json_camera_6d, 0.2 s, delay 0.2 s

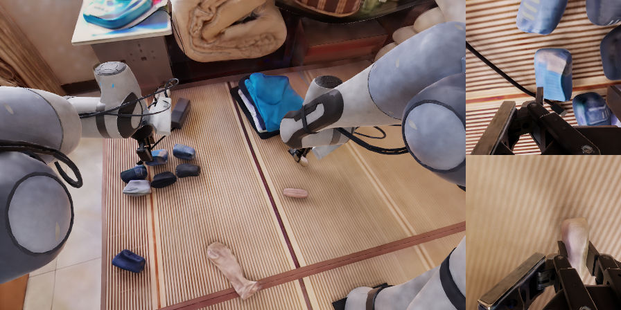R 247 9 912, 2 57 82, -82 48 -32, 25. L -280 -13 860, 0 54 84, 13 83 -54, 71. Camera 794, 0 -56 -83
{"right": {"position": [0.247, 0.009, 0.912], "rotation": [0.574, 0.666, -0.476, -0.819, 0.478, -0.319], "gripper": 0.025}, "left": {"position": [-0.280, -0.013, 0.860], "rotation": [0.992, -0.109, 0.069, 0.130, 0.832, -0.540], "gripper": 0.071}}

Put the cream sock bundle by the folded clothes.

{"right": {"position": [0.247, 0.017, 0.928], "rotation": [0.595, 0.663, -0.454, -0.803, 0.493, -0.334], "gripper": 0.000}, "left": {"position": [-0.288, -0.019, 0.877], "rotation": [0.992, -0.109, 0.071, 0.130, 0.816, -0.564], "gripper": 0.072}}
